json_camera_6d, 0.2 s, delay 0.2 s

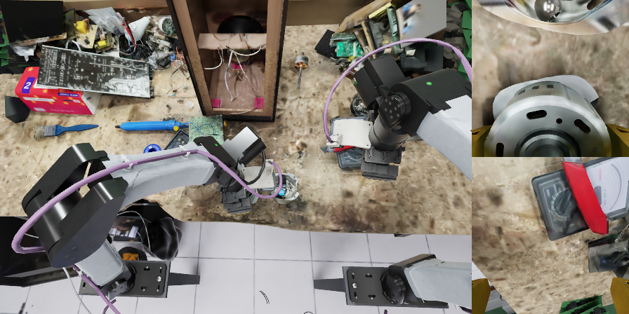R 300 -17 595, 28 23 93, 18 -97 19, 86. L 17 88 734, 27 38 88, 10 90 -42, 73. Camera 726, -7 -41 -91
{"right": {"position": [0.300, -0.017, 0.595], "rotation": [-0.943, -0.116, 0.313, 0.180, -0.966, 0.185], "gripper": 0.086}, "left": {"position": [0.017, 0.088, 0.734], "rotation": [0.956, -0.205, -0.209, 0.103, 0.903, -0.418], "gripper": 0.073}}

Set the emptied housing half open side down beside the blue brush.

{"right": {"position": [0.300, -0.017, 0.595], "rotation": [-0.943, -0.116, 0.313, 0.180, -0.966, 0.185], "gripper": 0.085}, "left": {"position": [0.012, 0.072, 0.705], "rotation": [0.951, -0.210, -0.225, 0.104, 0.908, -0.406], "gripper": 0.032}}
